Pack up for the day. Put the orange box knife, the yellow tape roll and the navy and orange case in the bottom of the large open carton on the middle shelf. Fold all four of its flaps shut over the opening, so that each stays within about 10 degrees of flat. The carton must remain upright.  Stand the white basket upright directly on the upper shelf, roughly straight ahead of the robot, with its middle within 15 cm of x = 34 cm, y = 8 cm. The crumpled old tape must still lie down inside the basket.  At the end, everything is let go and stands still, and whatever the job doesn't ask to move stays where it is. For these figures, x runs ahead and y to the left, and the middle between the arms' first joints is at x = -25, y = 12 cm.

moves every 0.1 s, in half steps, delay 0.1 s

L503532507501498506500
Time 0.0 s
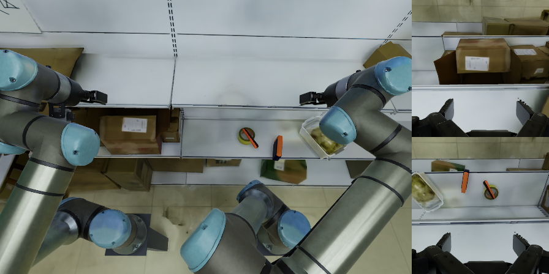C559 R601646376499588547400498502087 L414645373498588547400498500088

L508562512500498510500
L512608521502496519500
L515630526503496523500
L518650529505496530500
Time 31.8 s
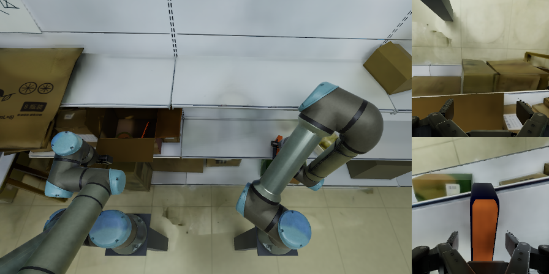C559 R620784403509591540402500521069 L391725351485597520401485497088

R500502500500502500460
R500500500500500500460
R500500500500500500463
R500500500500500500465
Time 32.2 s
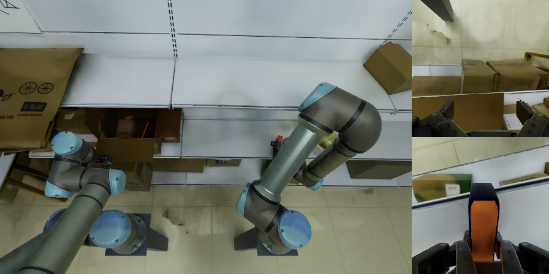C559 R620785403509591540403500522035 L391725351485597520401485497088

R500500500500500500465
R492478498500498500465
R484456496502494498490
R442442509506480493490
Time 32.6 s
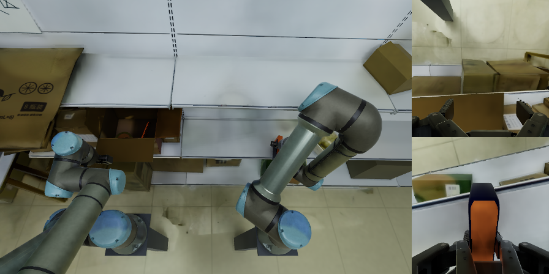C559 R620783403509591540402500522035 L391725351485597520401485497088

R406448524509468488490
R369446536512458482490
R361444536513454480490
R354440536515452479490
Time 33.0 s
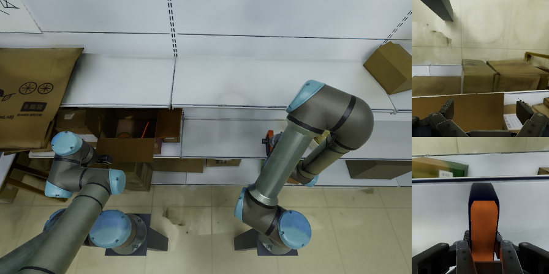C559 R602774407507588546400507502035 L391725351485597520401485497088

R354440536517452477490
R355438534519454478490
R353438532521456478490
R353436532523458479490
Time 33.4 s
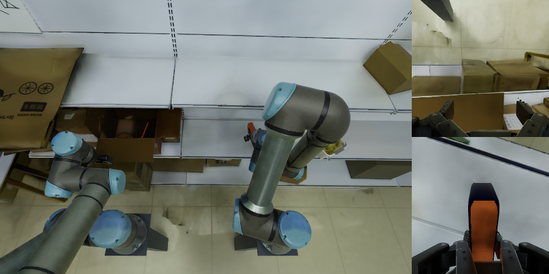C559 R576763413504582557406522475035 L391725351485597520401485497088

R354436530523458479490
R354434530525460479490
R354434528525460479490
R353434526529464480490
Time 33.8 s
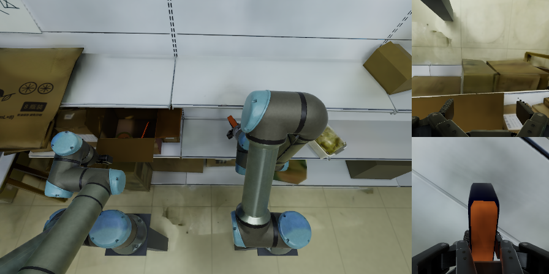C559 R549752419498573569419539456035 L391725351485597520401485497088

R353434524527464480490
R351432523531466482490
R353434522529468482490
R350434519530470484490
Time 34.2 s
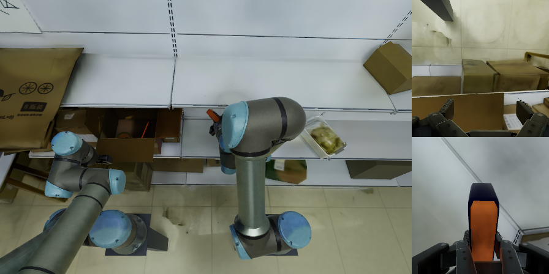C559 R523740423489560579436556448035 L391725351485597520401485497088

R350436519530472484490
R350440517530472486490
R351444515528474486490
R348450510525474489490
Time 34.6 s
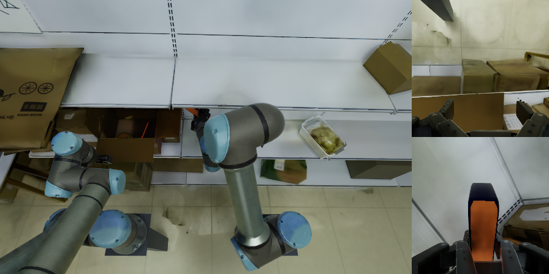C559 R496729426479546586451572450035 L391725351485597520401485497088

R344454509523476489490
R341466507518476492490
R341474507514476491490
R339492502507476495490
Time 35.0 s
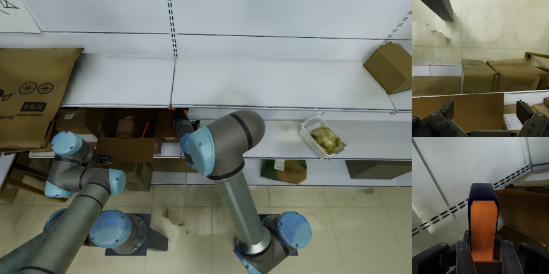C559 R467721428468536588464581454035 L391725351485597520401485497088

R339504502501478496490
R340522500492480498490
R341530503488480497490
R349554505480484499490
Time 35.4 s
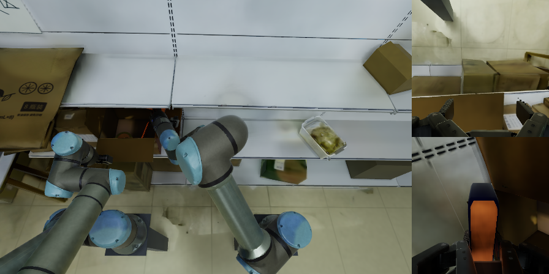C559 R438723429458537583472581449035 L391725351485597520401485497088

R355568506472490498490
R374594512460500497490
R388608515454506496490
R411622521447514498490
